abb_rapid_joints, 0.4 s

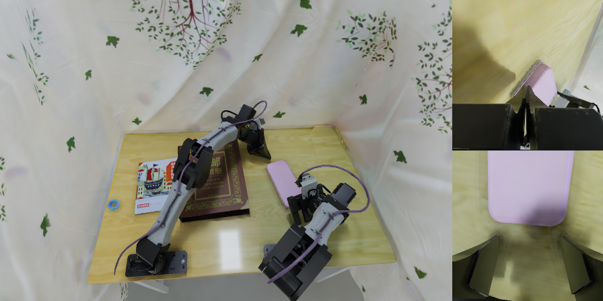R joints -48 52 18 -40 -35 -61, 147 -288 21, 57 21 -79, 31 -95 -3, 80. L joints -35 151 128 -38 41 -36, 387 -201 35, -9 -75 -66, -15 -65 75, 0. Camera -169 -17 908, 56 -1 -83, -6 -100 -3
T_ROB_R: MoveAbsJ [-48.0,52.5,18.1,-39.9,-34.7,-60.9], vmax, fine, tool0;
T_ROB_R: g_MoveTo 80.4;
T_ROB_L: MoveAbsJ [-35.4,151.5,128.1,-38.1,41.2,-35.7], vmax, fine, tool0;
T_ROB_L: g_MoveTo 0.0;

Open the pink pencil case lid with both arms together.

T_ROB_R: MoveAbsJ [-49.1,52.1,18.3,-39.7,-38.5,-63.0], vmax, fine, tool0;
